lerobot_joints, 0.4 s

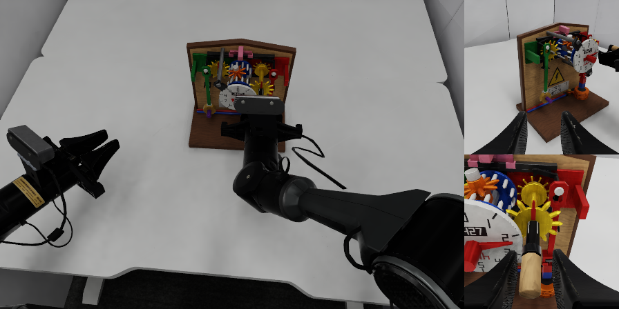R joints 48 111 -60 70 -48 -46, 427 -59 179, 94 2 -34, 4 -100 3, 25. L joints 8 71 -13 51 -56 -27, 296 203 220, 82 -54 -17, -55 -84 0, 24. Camera 16 -43 702, 50 5 -87, 10 -99 0
{"right_j1.pos": 48.1, "right_j2.pos": 111.3, "right_j3.pos": -59.9, "right_j4.pos": 69.9, "right_j5.pos": -47.9, "right_j6.pos": -46.1, "right_grip.pos": 25, "left_j1.pos": 8.2, "left_j2.pos": 71.2, "left_j3.pos": -13.0, "left_j4.pos": 51.2, "left_j5.pos": -56.1, "left_j6.pos": -26.8, "left_grip.pos": 25}

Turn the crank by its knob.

{"right_j1.pos": 49.4, "right_j2.pos": 109.8, "right_j3.pos": -58.1, "right_j4.pos": 70.6, "right_j5.pos": -48.7, "right_j6.pos": -45.8, "right_grip.pos": 26, "left_j1.pos": 8.2, "left_j2.pos": 71.2, "left_j3.pos": -13.0, "left_j4.pos": 51.2, "left_j5.pos": -56.1, "left_j6.pos": -26.8, "left_grip.pos": 26}
